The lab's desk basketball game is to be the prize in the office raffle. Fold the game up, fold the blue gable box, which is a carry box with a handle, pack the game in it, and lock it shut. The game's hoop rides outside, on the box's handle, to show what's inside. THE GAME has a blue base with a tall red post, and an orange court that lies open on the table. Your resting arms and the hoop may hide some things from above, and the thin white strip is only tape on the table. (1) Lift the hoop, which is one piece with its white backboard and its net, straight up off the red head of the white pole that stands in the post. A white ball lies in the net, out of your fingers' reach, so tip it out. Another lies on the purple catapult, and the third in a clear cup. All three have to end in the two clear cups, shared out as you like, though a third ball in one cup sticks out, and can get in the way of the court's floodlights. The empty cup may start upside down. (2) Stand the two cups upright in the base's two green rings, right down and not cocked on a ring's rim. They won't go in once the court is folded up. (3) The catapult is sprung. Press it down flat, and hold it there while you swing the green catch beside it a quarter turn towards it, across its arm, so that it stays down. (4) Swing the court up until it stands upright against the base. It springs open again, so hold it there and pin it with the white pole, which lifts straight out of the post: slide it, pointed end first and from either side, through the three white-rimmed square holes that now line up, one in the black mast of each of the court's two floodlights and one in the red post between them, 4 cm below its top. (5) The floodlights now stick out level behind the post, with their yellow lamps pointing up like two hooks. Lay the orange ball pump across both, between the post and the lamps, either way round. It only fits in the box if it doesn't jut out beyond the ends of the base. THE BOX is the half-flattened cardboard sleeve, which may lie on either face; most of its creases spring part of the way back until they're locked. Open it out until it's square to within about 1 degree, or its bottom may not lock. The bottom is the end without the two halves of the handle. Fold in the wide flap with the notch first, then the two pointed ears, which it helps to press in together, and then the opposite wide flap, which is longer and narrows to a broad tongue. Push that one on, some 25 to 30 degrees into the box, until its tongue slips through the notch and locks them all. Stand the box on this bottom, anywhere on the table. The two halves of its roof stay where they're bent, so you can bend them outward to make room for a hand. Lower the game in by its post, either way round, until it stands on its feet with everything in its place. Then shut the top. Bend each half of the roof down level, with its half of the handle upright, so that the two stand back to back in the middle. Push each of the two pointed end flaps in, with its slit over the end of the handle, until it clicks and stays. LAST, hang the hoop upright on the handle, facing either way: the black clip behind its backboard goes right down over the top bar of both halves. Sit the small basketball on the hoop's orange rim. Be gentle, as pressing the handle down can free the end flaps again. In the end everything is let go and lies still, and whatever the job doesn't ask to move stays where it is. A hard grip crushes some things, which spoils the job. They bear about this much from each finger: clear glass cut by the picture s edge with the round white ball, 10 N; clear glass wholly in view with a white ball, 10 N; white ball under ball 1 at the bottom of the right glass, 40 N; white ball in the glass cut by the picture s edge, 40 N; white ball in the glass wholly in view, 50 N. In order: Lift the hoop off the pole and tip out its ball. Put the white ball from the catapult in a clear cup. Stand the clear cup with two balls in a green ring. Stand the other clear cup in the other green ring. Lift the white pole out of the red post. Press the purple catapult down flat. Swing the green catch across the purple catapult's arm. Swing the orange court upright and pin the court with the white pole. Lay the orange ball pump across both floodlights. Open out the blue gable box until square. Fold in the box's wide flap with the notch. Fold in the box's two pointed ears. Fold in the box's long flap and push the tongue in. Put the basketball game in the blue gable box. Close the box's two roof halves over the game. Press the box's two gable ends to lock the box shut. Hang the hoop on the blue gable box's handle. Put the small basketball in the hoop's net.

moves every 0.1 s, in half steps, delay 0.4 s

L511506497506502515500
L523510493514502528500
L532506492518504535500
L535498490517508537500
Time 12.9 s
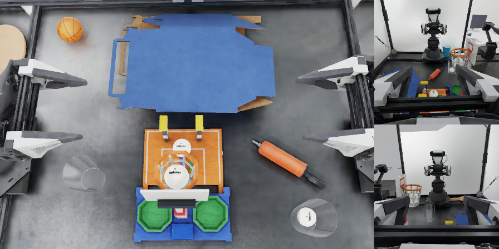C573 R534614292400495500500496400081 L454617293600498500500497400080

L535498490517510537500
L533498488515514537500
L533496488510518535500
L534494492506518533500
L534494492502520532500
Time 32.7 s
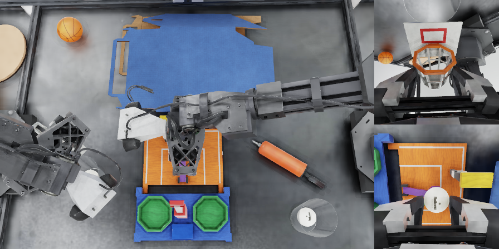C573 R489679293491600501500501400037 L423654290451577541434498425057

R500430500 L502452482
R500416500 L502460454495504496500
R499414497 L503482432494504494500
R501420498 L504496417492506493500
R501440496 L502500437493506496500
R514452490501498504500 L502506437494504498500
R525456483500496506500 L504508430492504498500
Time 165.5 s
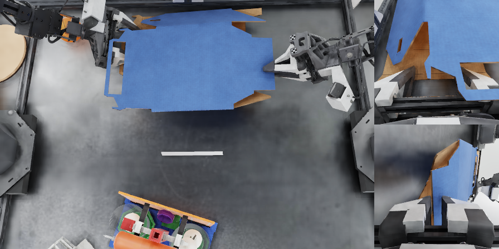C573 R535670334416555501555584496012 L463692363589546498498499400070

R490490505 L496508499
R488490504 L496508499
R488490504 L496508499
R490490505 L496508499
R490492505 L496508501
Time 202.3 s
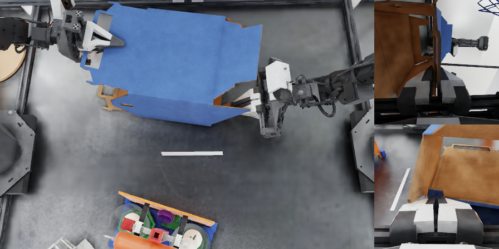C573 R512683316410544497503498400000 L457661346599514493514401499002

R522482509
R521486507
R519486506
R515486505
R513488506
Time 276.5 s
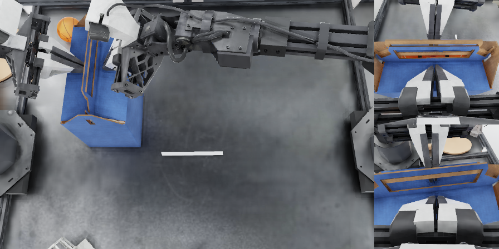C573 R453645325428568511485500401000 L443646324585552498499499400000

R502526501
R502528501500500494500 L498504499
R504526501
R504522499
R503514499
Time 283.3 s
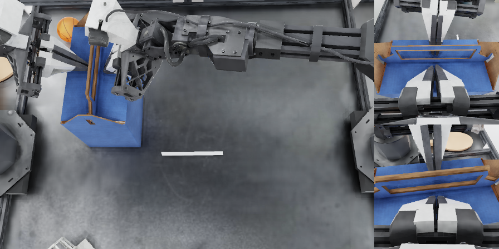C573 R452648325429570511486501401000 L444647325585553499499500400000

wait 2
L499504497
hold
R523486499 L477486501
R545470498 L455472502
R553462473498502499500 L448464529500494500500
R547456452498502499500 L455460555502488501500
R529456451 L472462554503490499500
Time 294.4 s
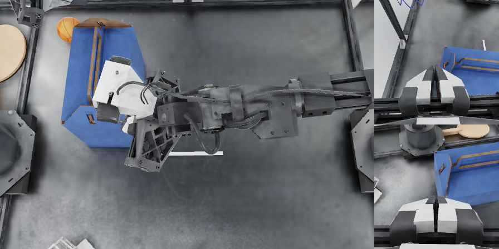C573 R465639293435575513480500402000 L442635357581558508512497401000

R577492521 L493476430494504517512
R572494524 L497486425494506517508
R572496526 L501488420498510518514
R574500524 L500492418498510520513
R572500524 L500494418498510520508
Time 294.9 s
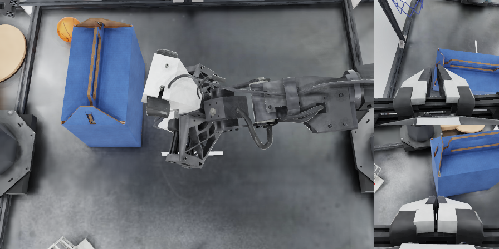C573 R481637294434574512481500402000 L439624351578562506512495401012

R572502524 L500496416500510519514
R574504524 L500496416500512519513
R572504524 L500494418500514519507
R574506524 L499496420502516520514
R574508524 L500496418504516520513
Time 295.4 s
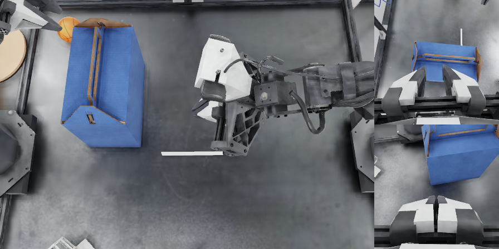C573 R498636299434574512481499402000 L438622332567574499506492400035

R573508522 L499498420505518518508
R574510524501500498500 L499496420507520517514
R579514524 L499498420509522518513
R570512523 L498498428510520516507
R544514514 L498502428509524518512
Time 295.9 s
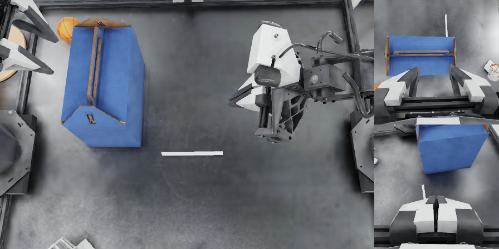C573 R514636304433573512481499402000 L438621314555583491495492400054

R519514506 L497504427508524520512
R504516501 L497508438507520517507
R500514500 L499514439508522520500
R499512502 L500520435508522521500
R500512500 L500520448506520519500
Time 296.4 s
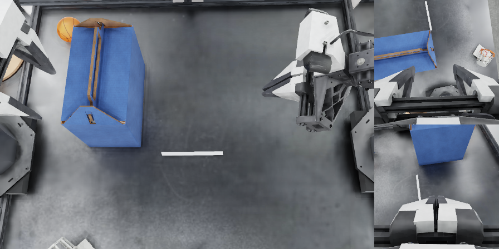C573 R526635307432572513481500402000 L437621298543589488482495402074

R499512502 L498526447506520521500
R500510500 L500530443505520525500
R500506500 L500524454504518520500
L497530451507518523500
L499534445510518527500
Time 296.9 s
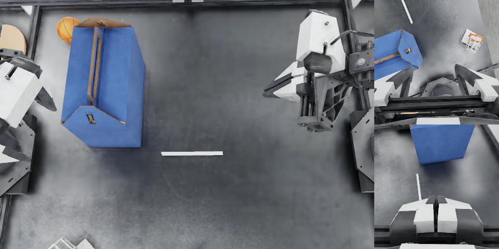C573 R526636307433573512482500402000 L436624284526595485465495407078

L498528455508516520500
L499528451512518521500
L498532447515518526500
L496526454512516521500
L497528453515516520500
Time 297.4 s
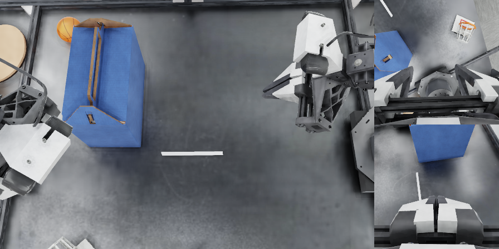C573 R526637307434574512482500402000 L435630271505599486452490413078

L498532447518516521500
L497528453515514518500
L495528450518516516500
L497532446522516518500
L497530451520514515500
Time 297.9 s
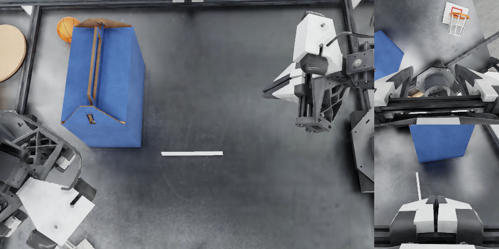C573 R526637307434574512482500402000 L435636261487599495444488418078

L495530446522514511500
L498532442524514510500
L497534440523514512500
L495540439523514507500
L496546442523512506500
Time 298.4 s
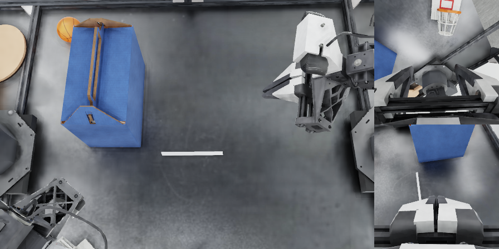C573 R526637307434574512482500402000 L434642250474596508437490423078

L496542448520510504500
L497548463516508501500
L499550477511506499500
L500550481509504499500
L501544492505502497500
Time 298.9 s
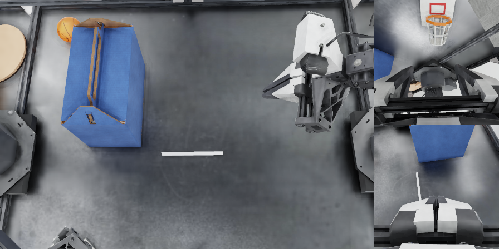C573 R526637307434574512482500402000 L433653236467590527430496429078

L499536497
L499530504
L496524507
L495520509
L496518507
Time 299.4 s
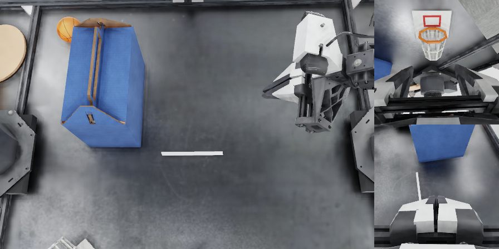C573 R526637307434574512482500402000 L434663231466589532428498431078

L496516507
L496516507
L493516508
L495510509
L495504509
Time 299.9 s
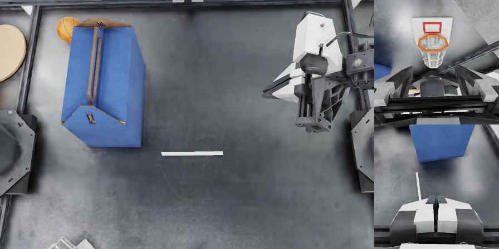C573 R526637307434574512481500402000 L434668231466589532428498430078

L496500507
L495500509
L496498505
L497496503
L497494501
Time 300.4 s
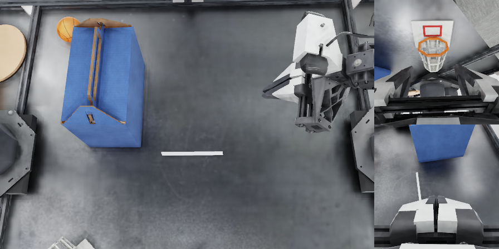C573 R526637307434574512481500402000 L434670231466589532428498430078

L498494499
L503494499
L502494501
L501494498
hold
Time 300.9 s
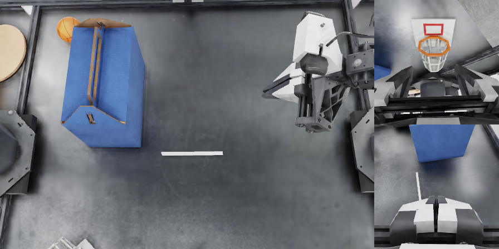C573 R526637307434574512481500402000 L433670232467588534428499431078

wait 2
L494518506
L487534515499500497500
L487530513
L488528511
L487530513498500499500
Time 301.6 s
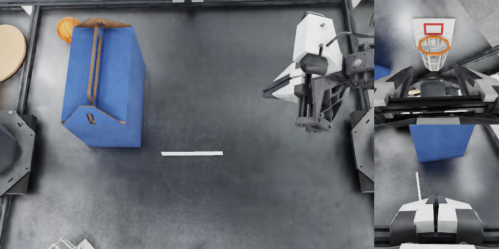C573 R526637307434574512481500402000 L433670232467588533428500431078

L487532513
L493522508
L494518506
L494518506
L493520508
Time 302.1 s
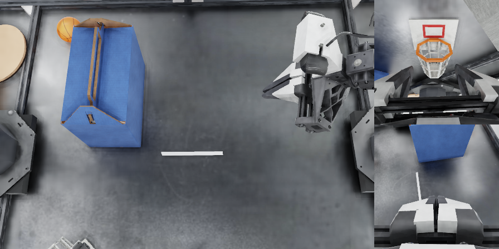C573 R526637307434574512481500402000 L430677235469589532428500431078

L493518508498502499500
L493520508
L493518508
L494514504
L497508503
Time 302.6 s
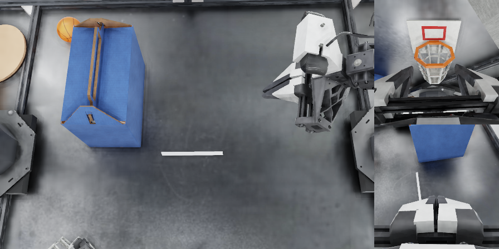C573 R526637307434574512481500402000 L429680236469590532428500431078

L497506503
L497504501499500502492
L497504503501500503492
L499502502499500502493
hold
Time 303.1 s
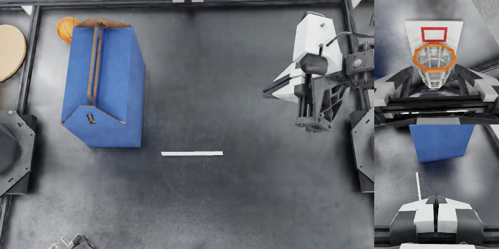C573 R526637307434574512481500402000 L428682237470590531428500431078

L499504504
hold
hold
hold
L502500501502500501492
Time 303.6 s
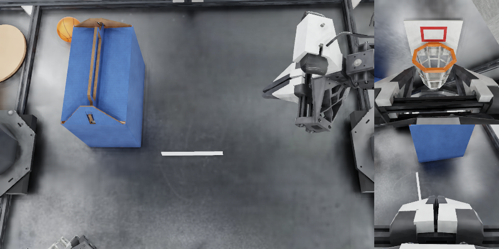C573 R526637307434574512481500402000 L428683237470590531428500431069

L500502500500500500492
L500502500500500500491
L501500498500500500494
hold
hold
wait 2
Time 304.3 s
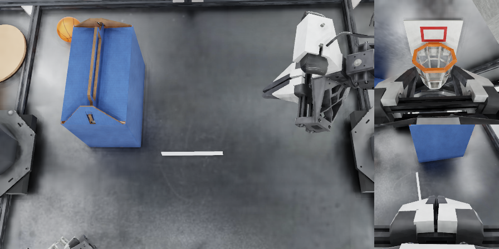C573 R526637307434574512481500402000 L428683237469590531428499431058

L500500500500500500492
L503500499500500500492
L502500501500500500492
hold
hold
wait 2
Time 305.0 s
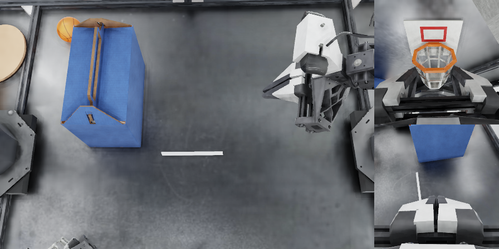C573 R526637307434574512481500402000 L428683238469590531428499431057

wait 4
L501466498
L500430500
L504406508496498494490
L510398516491494489490
L519406532483486482490
L527412545476480475490
L529424558476476471490
L527430559476474469490
L525436559477476467490
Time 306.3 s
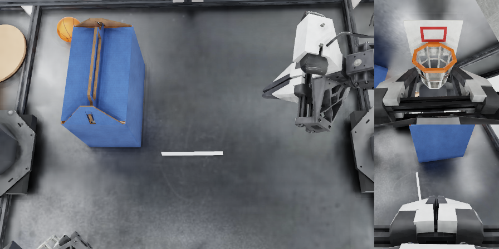C573 R526637307434574512481500402000 L429669239470591529429499429056

L525440559477476467490
L525442559480474466490
L525442559480474466490
L526442557482474465490
L526442557484474465490
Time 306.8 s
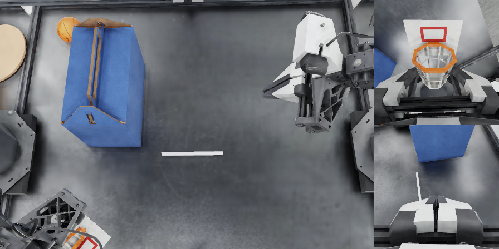C573 R526637307434574512481500402000 L435653250488599507442499418056

L526444557486474466490
L527444557486474466490
L528446562486474466490
L527446566486474466490
L519456571485478468490
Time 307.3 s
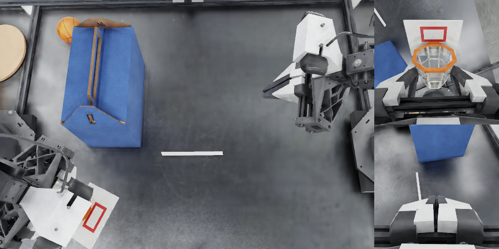C573 R526637307434574512481500402000 L441640262514599493458499409056

L514464574484482472490
L507482549489488482490
L502490551488492486490
L499492554484498484490
L500494552485494487490
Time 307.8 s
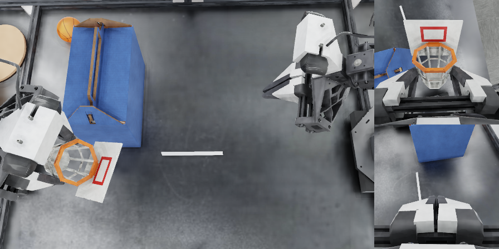C573 R526637307434574512481500402000 L447627278543589486476497403056

L498500544486492491490
L496506530486500491490
L493508540484498492490
L493506546484496492490
L492506550483494482490
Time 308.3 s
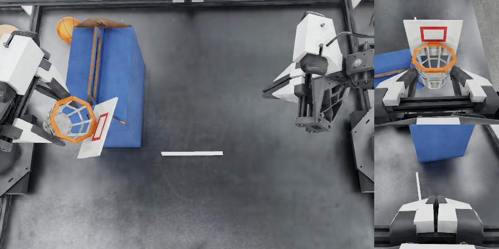C573 R526637307434574512481500402000 L446624289553582481479491403056

L491508554483494474490
L490508558487488468490
L490508556488486467490
L493506548490486465490
L493506546493486464490
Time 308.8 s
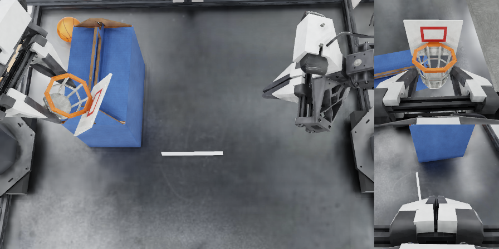C573 R526637307434574512481500402000 L444624299561575475478486403056

L496504545497484463490
L496504545497484463490
L496504545499484464490
L493504546501482465490
L495510540500484468490
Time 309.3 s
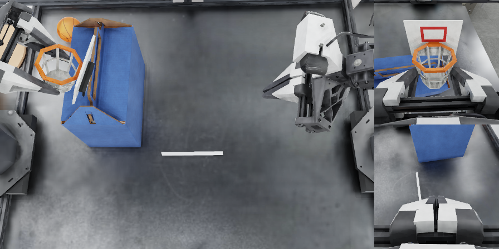C573 R526637307434574512481500402000 L442625311581556480483490402056

L496514537499484472490
L499526527496490480490
L500534519494492485490
L501532511492496491490
L502528507492498493490
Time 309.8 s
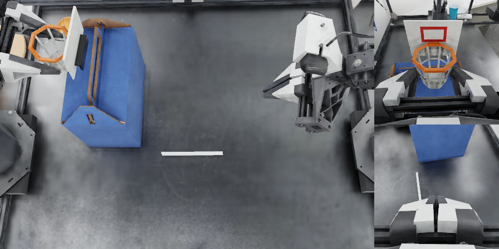C573 R526637307434574512481500402000 L440625321594533495494501400056

L503526505493498496490
L501524503492498498490
L501524503492498498490
L501524503492498498490
L503524503492498498490
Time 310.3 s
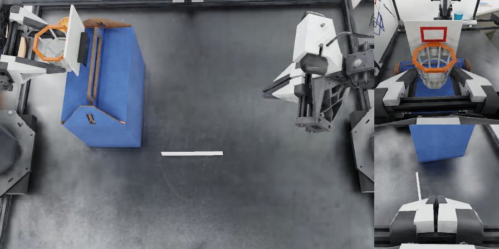C573 R526637307434574512481500402000 L440630323596527497496502400056

L501518503492498498490
L502514501492500499490
L502508501492500499490
L502508501492498498490
L502508501492498498490
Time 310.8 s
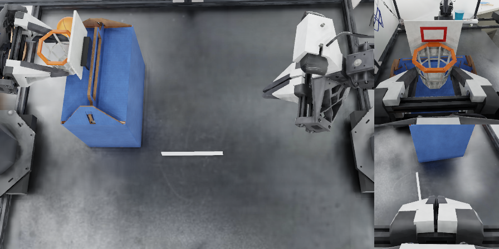C573 R526637307434574512481500402000 L440634324596527498497502400056

L502506501492500498490
L502504501
hold
hold
hold
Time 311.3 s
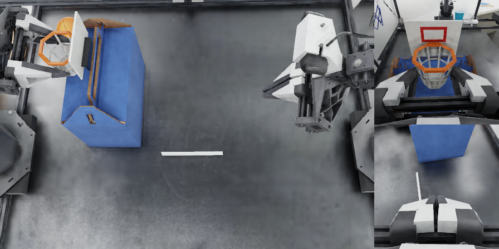C573 R526637307434574512481500402000 L440635324596526497497500400056

hold
hold
L500504500
L497510501499498502490
L497510501
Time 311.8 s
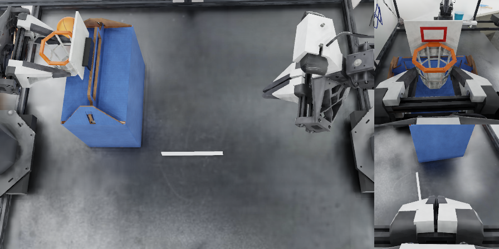C573 R526637307434574512481500402000 L440635324597526497497499400056

L497510503502496501490
L499510504
L499510504
L499510504
L499510502
L499512502
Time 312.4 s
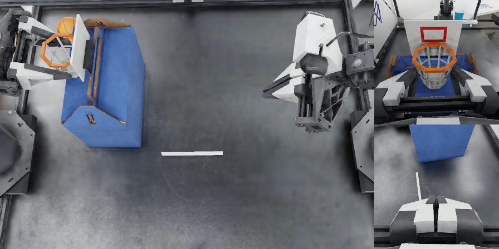C573 R526637307434574512481500402000 L440637324596526498498499400056

L499514504
L497516501
L497516501
L499516504
L499516504
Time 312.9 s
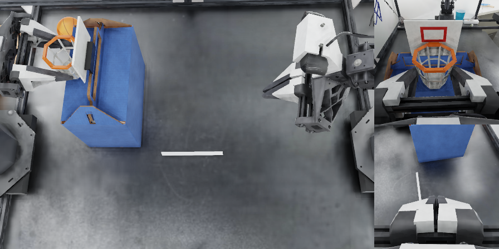C573 R526637307434574512481500402000 L440639324597526498498500400056

L499512504
L499506502
L499504502
L497504501
L498504499
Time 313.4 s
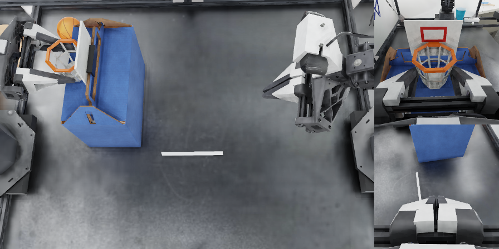C573 R526637307434574512481500402000 L440642324597526498498500400056

L498504499
L497504501
L498504499
hold
L500504500499500502514
hold
L500500500500500500512
L503496499
L502496501
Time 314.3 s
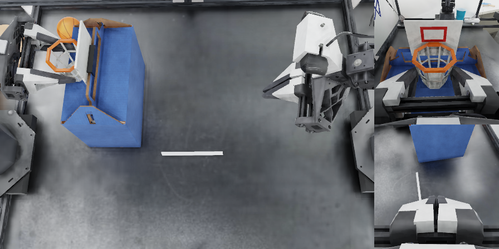C573 R526637307434574512481500402000 L440642324597526499499499400058

L502496501
hold
hold
L500498500500500500509
L500498500500502500509
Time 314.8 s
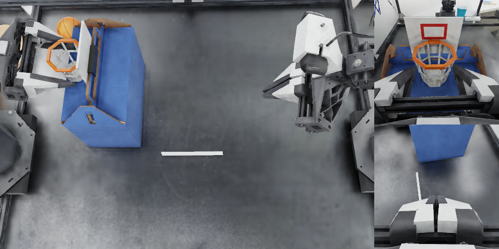C573 R526637307434574512481500402000 L439643324596527499499499400071

L500498500500502500505
hold
hold
hold
L478492503
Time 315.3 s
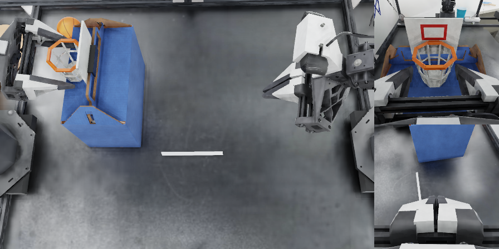C573 R526637307434574512481500402000 L439643324597526498499499400079

L455486502
L437480505
L433480505
L444484530
L455488555
L474494546
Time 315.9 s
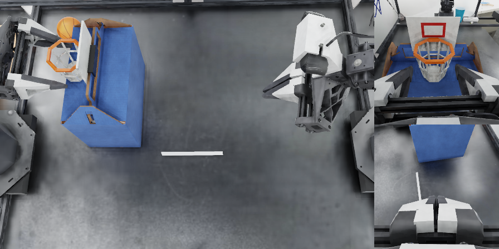C573 R526637307434574512481500402000 L433641325597526498499499400079

L484498554
L491500566
L491500579
L496498556
L496498558503500503500
